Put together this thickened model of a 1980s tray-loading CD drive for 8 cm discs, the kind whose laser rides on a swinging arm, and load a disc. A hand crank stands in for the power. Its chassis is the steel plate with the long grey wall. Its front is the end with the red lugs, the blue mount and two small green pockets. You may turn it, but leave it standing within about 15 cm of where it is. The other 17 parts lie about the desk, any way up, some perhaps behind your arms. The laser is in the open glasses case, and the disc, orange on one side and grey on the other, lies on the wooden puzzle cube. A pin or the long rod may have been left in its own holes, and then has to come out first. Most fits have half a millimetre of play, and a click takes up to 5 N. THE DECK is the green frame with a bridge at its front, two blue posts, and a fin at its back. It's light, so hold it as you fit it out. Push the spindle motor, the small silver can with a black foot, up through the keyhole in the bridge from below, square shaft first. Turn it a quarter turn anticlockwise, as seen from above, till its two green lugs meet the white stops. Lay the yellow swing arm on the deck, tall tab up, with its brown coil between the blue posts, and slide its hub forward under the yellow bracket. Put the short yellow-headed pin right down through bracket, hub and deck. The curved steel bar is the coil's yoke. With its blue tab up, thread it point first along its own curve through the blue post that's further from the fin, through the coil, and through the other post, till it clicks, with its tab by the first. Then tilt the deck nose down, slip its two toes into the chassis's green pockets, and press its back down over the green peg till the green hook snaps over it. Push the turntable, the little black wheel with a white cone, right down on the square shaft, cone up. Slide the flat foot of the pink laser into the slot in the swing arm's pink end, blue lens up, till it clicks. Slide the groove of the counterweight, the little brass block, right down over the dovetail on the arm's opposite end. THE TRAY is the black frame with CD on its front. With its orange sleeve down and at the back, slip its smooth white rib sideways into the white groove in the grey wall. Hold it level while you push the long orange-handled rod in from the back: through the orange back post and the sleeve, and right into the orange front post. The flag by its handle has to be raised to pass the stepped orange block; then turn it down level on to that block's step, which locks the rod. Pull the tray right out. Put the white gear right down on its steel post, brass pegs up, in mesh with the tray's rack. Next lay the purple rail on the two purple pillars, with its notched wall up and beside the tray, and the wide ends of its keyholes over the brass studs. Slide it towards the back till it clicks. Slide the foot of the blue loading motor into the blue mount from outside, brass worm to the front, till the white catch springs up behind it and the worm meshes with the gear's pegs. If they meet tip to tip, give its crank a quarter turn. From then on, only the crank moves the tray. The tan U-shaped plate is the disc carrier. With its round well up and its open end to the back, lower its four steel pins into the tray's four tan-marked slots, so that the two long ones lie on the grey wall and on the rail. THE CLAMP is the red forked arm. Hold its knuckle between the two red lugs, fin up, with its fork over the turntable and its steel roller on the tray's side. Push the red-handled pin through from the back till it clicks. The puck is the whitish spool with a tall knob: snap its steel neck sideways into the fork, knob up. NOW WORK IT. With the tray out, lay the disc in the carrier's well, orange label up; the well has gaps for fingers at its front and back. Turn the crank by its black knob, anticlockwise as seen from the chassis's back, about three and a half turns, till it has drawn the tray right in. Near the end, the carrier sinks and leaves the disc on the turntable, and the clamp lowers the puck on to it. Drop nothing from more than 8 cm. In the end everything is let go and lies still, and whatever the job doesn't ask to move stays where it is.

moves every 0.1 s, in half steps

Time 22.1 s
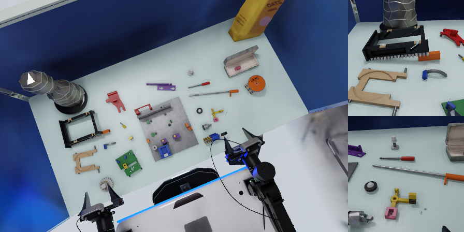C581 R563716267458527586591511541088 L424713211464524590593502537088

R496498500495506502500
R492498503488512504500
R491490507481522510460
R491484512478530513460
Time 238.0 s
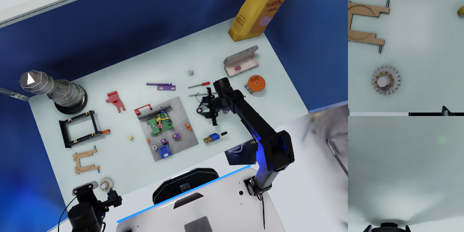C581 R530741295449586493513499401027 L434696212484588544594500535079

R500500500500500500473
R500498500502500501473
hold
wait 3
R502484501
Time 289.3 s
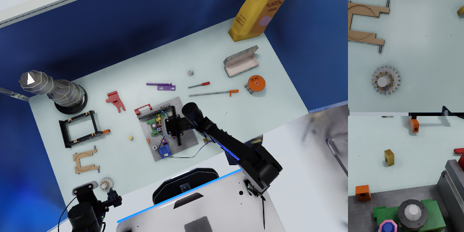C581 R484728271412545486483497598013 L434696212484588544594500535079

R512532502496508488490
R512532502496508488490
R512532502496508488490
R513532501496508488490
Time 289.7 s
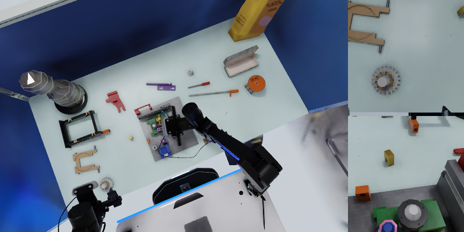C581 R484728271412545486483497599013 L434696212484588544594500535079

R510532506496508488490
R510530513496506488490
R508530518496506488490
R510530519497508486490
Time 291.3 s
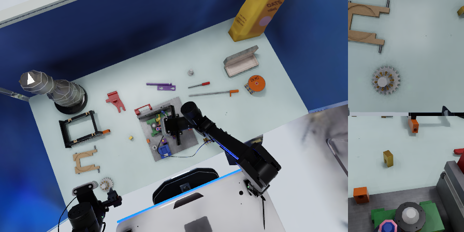C581 R483728272412545485483498598013 L434696212484588544594500535079

R511526504498508489490
R511526504498508489490
R511526504498508489490
R511526504498508489490
R511526504498508489490
R511526504498508489490
R511526504498508489490
R511518504498506489490
R512510502498506489490
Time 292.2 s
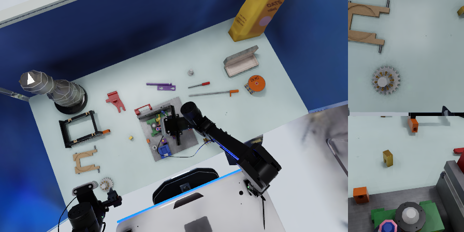C581 R483728272412546486483498599013 L434696212484588544594500535079

R516500504497504490490
R519490507498502493490
R527486519
R533484530
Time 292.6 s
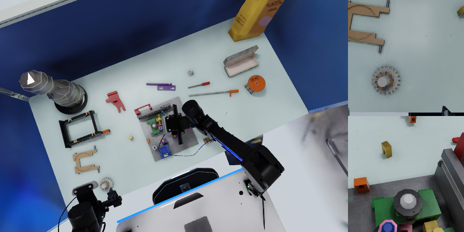C581 R487728274415551487485501599013 L434696212484588544594500535079

R534486535502496501490
R528488528501494503490
R522492521501494503490
R515504512501494503490
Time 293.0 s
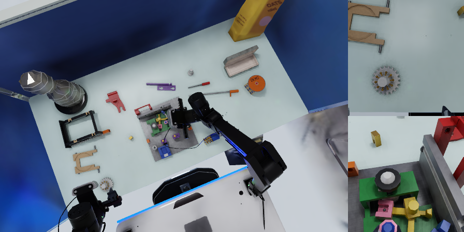C581 R492728279415551487485501599013 L434696212484588544594500535079

R509504510500494504490
R504504506500494504490
R501498509500494504490
R496496509500492504490
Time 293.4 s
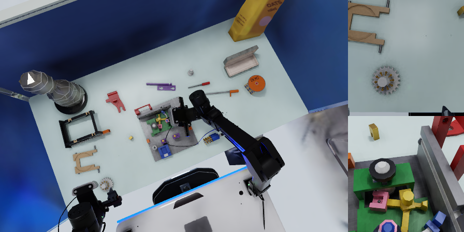C581 R493730281416551485483501599013 L434696212484588544594500535079

R496494509500490504490
R499492508500488504490
R500492506501488503490
R500492504501488503490
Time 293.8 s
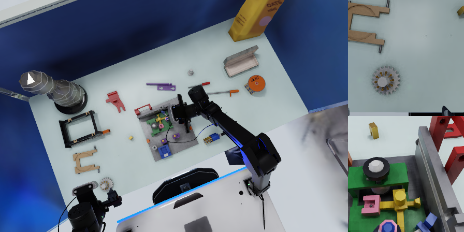C581 R493730284416551481477500597013 L434696212484588544594500535079

R500492500499490504490
R501492498499494504490
R499492497
R499492497
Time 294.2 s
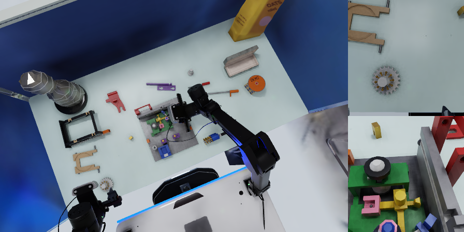C581 R493730284417551478475500597013 L434696212484588544594500535079

R498492499
R498492499
R500494500
hold
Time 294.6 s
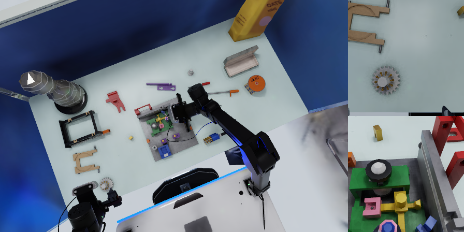C581 R493729284417550478474500597013 L434696212484588544594500535079

hold
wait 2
R501496492
R501494486
R495492468503494499490
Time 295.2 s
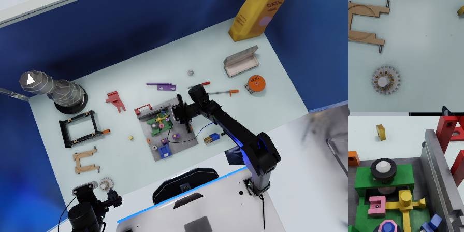C581 R493729282417550477474501596013 L434696212484588544594500535079

R486490458503490499490
R490494466501492496490
R491502475501494496490
R489506479503494497490
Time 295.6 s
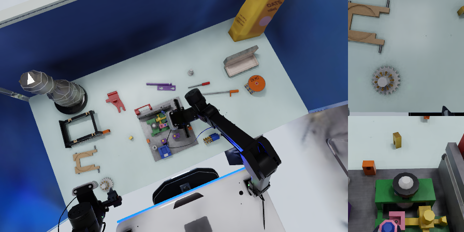C581 R491728276418551472468501595013 L434696212484588544594500535079

R487508478503494497490
R491508486
R494512493
R494514498
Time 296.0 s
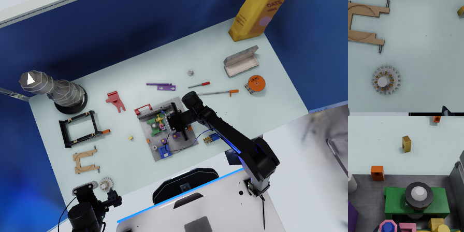C581 R489729272419551470465500594013 L434696212484588544594500535079

R494516498
R494516498
R496520500
R499522504
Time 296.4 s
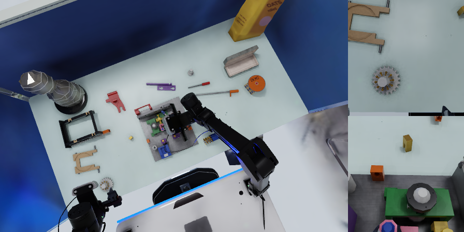C581 R488730272419551470465499594013 L434696212484588544594500535079

R501518503
R501510503
R499506504
R499506504
R500506504
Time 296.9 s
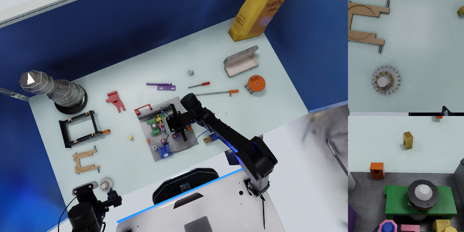C581 R488732272419551470465500594013 L434696212484588544594500535079

R500506504
R499506502
R499504502
hold
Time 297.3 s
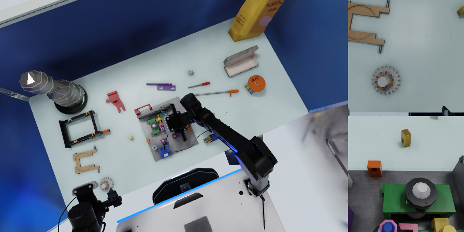C581 R488732272420552471466499594013 L434696212484588544594500535079

hold
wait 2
R498502499499502502490
R496502500499506502490
R496500500
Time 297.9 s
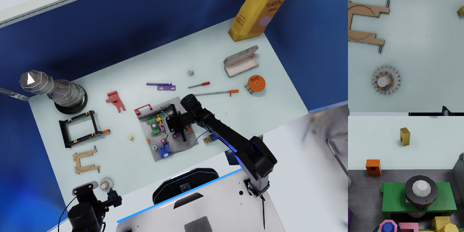C581 R488733272419552472468500595013 L434696212484588544594500535079

R497496501
R497494501
R500494500
R500494500
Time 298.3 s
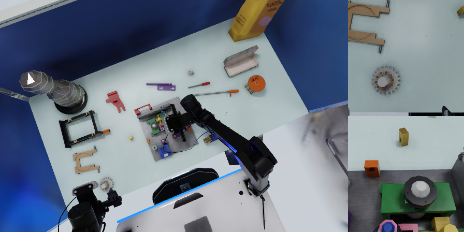C581 R488733272419552473468500595013 L434696212484588544594500535079

hold
hold
R499500504
R496500509
R495500513
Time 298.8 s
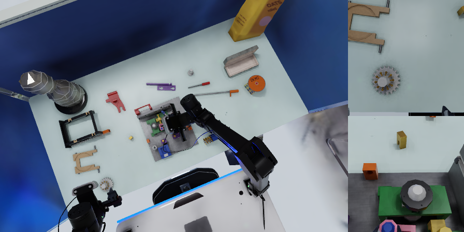C581 R487732273418551473468499595013 L434696212484588544594500535079

R496504511
R499504508
R500504504
R502504501
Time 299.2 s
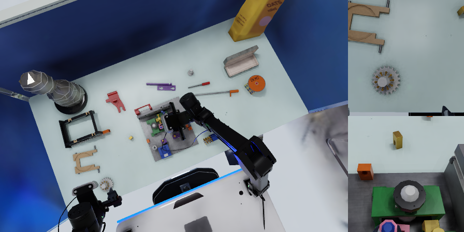C581 R487732274418551473469499595013 L434696212484588544594500535079

R500504500
R500504500
R500504500
hold
hold
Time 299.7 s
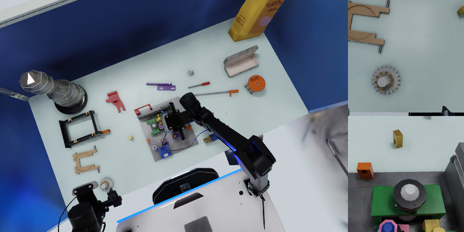C581 R487732274419552473468500595013 L434696212484588544594500535079

hold
R500500506
R498500512
R497500514
R498500516504502500490
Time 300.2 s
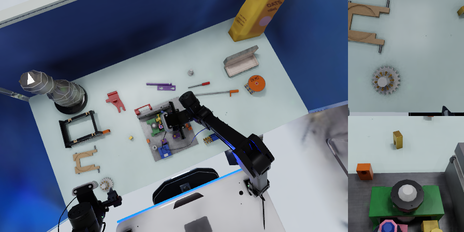C581 R486732274419551471467502595013 L434696212484588544594500535079

R498498523508504501490
R499498525511504500490
R498498532514506501490
R499498536517508500490
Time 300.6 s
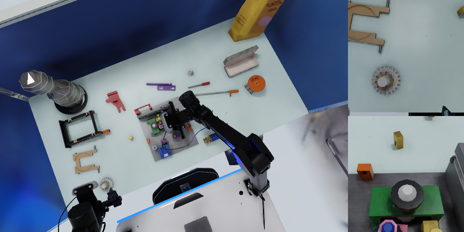C581 R486732275419550470467502594013 L434696212484588544594500535079

R498496538517510500490
R498498538517508500490
R498498538517508500490
R498498533517508500490
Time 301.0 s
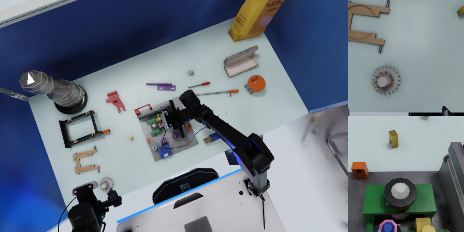C581 R486732276418551472468500595013 L434696212484588544594500535079

R497498525513506501490
R499498525513506501490
R499498525513506501490
R497498525513506501490
R497498525513506501490
R499498519511506500490
R499498513506504500490
R497498507504502500490
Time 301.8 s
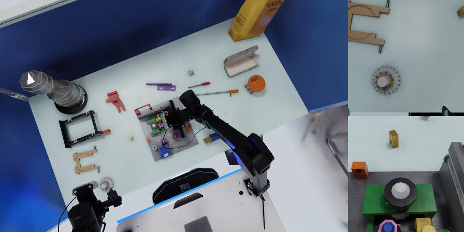C581 R486732276418551472468500595013 L434696212484588544594500535079

R497498501503502499490
R500498496501500498490
hold
hold
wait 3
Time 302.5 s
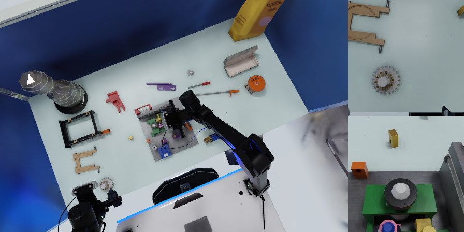C581 R486732276419551473468500595013 L434696212484588544594500535079

R499498497498500499514
R499500497497500501508
R501498498497500501506
hold
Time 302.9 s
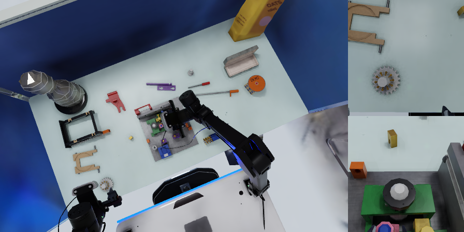C581 R486732276419552473468499595022 L434696212484588544594500535079

R500500496
R500500496
R501500496
R507496498
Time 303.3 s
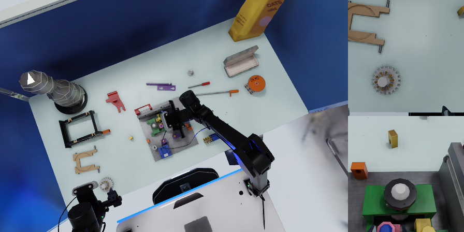C581 R486732276419551473468500595022 L434696212484588544594500535079

R514492503
R524484509
R531482510502498501500
R529482509
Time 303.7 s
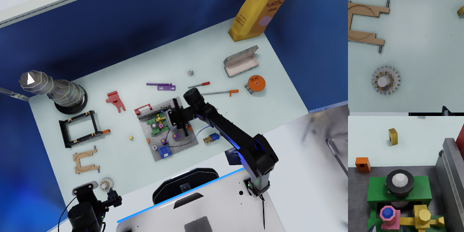C581 R491730278418551473469500595022 L434696212484588544594500535079

R517486505
R512488502
R512490502
R514488503
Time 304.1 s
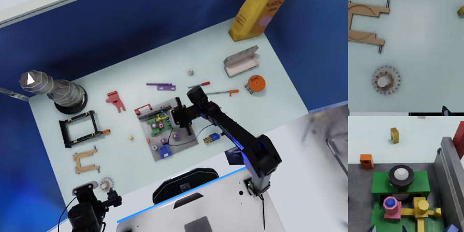C581 R494728279419551473469500595022 L434696212484588544594500535079

R513488505
R512488502
R512490502
R508492501
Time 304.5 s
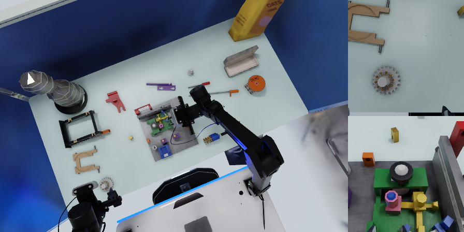C581 R496726279418551473469500595022 L434696212484588544594500535079

R504496501
hold
hold
hold
hold
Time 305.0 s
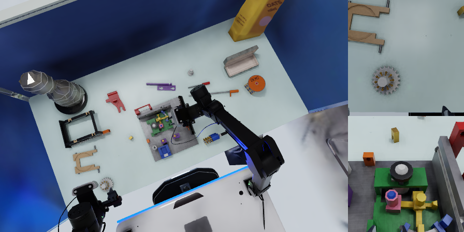C581 R496726279418551473468500595022 L434696212484588544594500535079

hold
hold
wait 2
R512494496499508497500 L509512521496496499500
R526488493498516495500 L516526543494490498500
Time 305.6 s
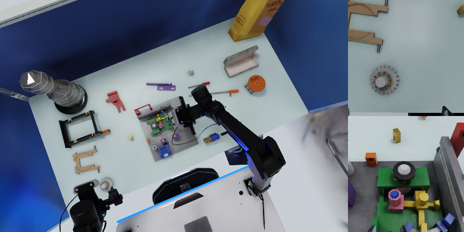C581 R497726279418551473468500595022 L435697212484589543594500535079

R534484494497524490500 L518534559495484496460
R537486497496528488500 L518532563497482497460
R540488496496530488500 L519534566497480497465
R527494502497522490500 L510520545501486498484
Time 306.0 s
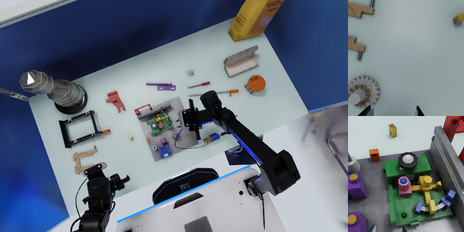C581 R504722276418554483482504598022 L439704224484592537591499542037

R527494502497522490500 L511520543501486498494
R535494499495526490500 L516524553499484497500
R542488497496530488500 L522536564495482496500
R527494502499522491500 L511520543499486497500
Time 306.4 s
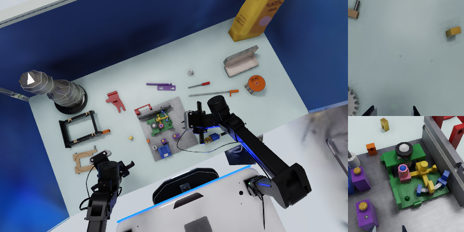C581 R510719275419558494497507600022 L443711234483593532586498551032

R528496500497522490500 L511520543499488497500
R536496497495526490500 L515526551496486499500
R542488497496530488500 L521538562494484498500
R528496500497522490500 L513522539496488499500
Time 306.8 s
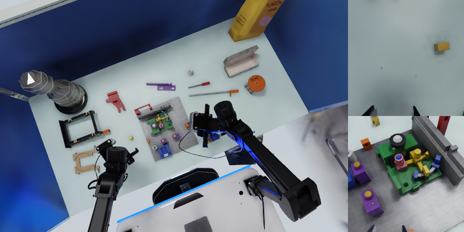C581 R516716273422562503511508599022 L446717243483594528582498557032

R530498499495522490500 L512520541498486499500
R538496496494526489500 L515526551496484499500
R545488494494530487500 L520538559493484497500
R530496499495522490500 L512524535494488498500
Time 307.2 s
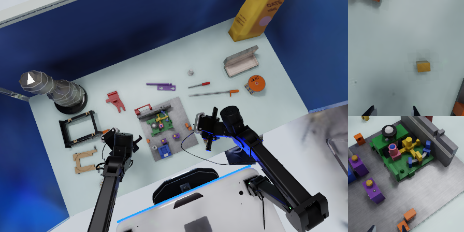C581 R522713272426566512524510597022 L449722253482595524577498563031

R537498497495526490500 L514522536495488496500
R550494494494532487500 L519528546495486496500
R545490496494530487500 L517528539495488496500
R549490496492532486500 L510514513496494499500
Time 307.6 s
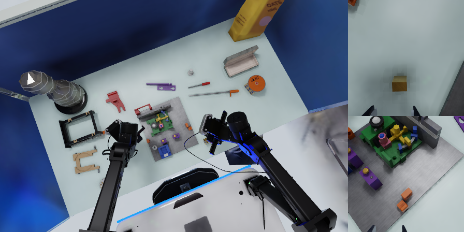C581 R528710270431570520537511592022 L452727261483596521573498568031

R559488491491540484500
R568482490492544482500
R571484489490546481500 L500498496
R571482489492546482500 L500498496
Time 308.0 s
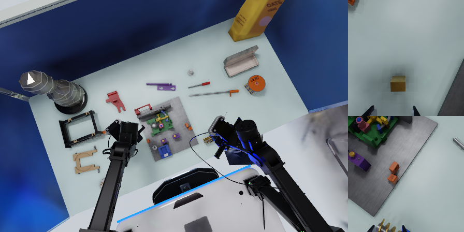C581 R540706266445577532560511579022 L452727261483596520573498569031

R571480489492548482500
R573480490492548482500
R571480489492546482500
R549488496494532487500
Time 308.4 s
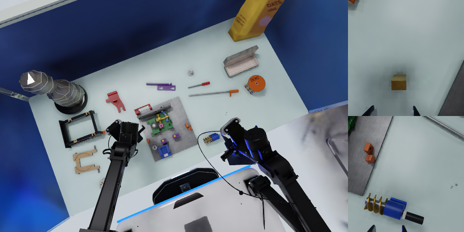C581 R551701264461583540579508561022 L452727261483597520573499569031

R542490497496528488500
R542490497496526488500
R544488498498526489500
R535492499497522490500
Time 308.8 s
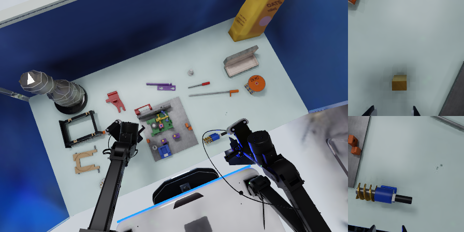C581 R557699262471586541586506550022 L452727261483596520573499569031

R530494499499520491500
R527494502499518491500
R525494503501516492500
R523494502501514492500
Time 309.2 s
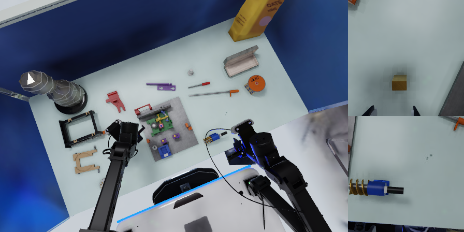C581 R560698261477588542590504543022 L452727261483596520573499569031

R523494502501514492500
R523494502500514494500
R519496505500512494500
R515498506502508494500
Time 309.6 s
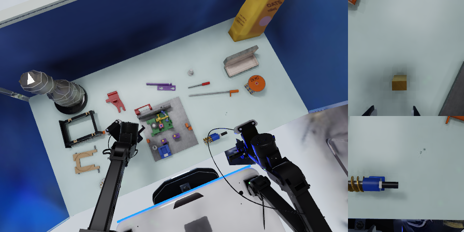C581 R562697260480589542592503538022 L452727261483596520573499569031

R510500508502506494500
R508500507504506495500
R508500507504504495500
R508500507504504495500
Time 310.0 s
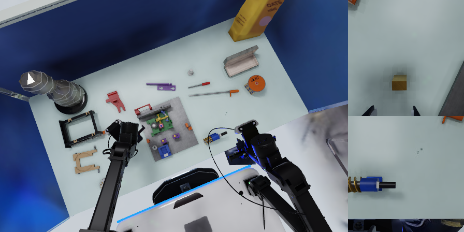C581 R563696260481588543593502537022 L452727261483596520573499569031

R506502507
R502502505
hold
hold
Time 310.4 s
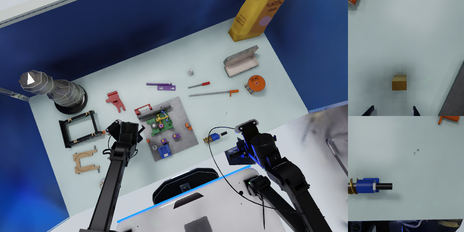C581 R564697261483588544593500536022 L452727261483596520573499569031

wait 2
L499512504
L498524506499498502500
L496538509
L495546507
